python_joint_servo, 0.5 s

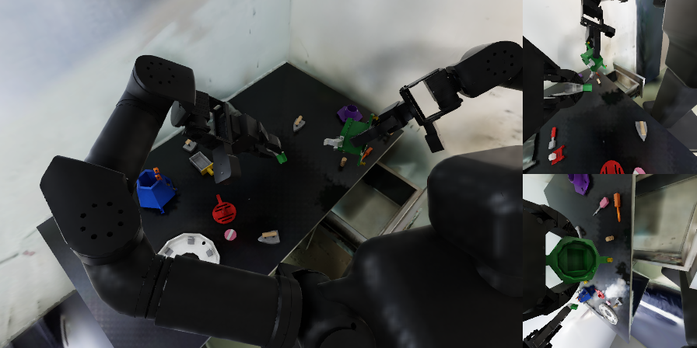R joints 68 -129 -79 -108 45 -49 16, 428 -41 160, 20 61 -77, -65 67 37, 84. L joints 46 117 53 -89 -18 -72 -13, 401 195 205, 6 -71 -70, 17 70 -69, 14. Camera -29 326 767, 54 -12 -83, -21 -98 1
right.servo_j([1.183, -2.244, -1.383, -1.886, 0.787, -0.847, 0.285])
right.gripper.move(0.084)
left.servo_j([0.803, 2.034, 0.918, -1.550, -0.316, -1.256, -0.219])
left.gripper.move(0.014)

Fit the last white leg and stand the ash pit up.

right.servo_j([1.171, -2.290, -1.408, -1.879, 1.025, -0.943, 0.045])
right.gripper.move(0.042)
left.servo_j([1.007, 2.142, 1.156, -1.456, -0.689, -1.208, 0.202])
left.gripper.move(0.000)
